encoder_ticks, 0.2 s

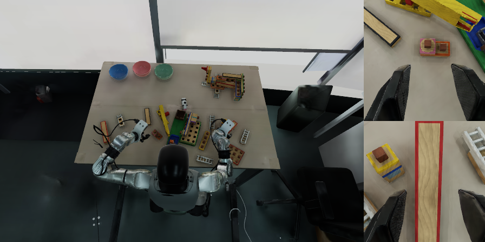R joints -33 -32 -2 1 82 44 -79, 351 -285 64, 52 -51 -69, -69 -72 1, 55. L joints -29 90 -11 -23 -83 55 -8, 289 180 125, 56 -39 -73, -59 -81 -2, 43. Camera -180 -18 1139, 48 0 -88, 4 -100 2
1671,1684,2025,2057,2986,2547,1145,55,1722,3073,1920,1785,1102,2671,1957,43

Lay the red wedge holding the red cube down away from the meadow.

1660,1691,2036,2064,2970,2538,1151,54,1723,3073,1920,1785,1102,2671,1957,43
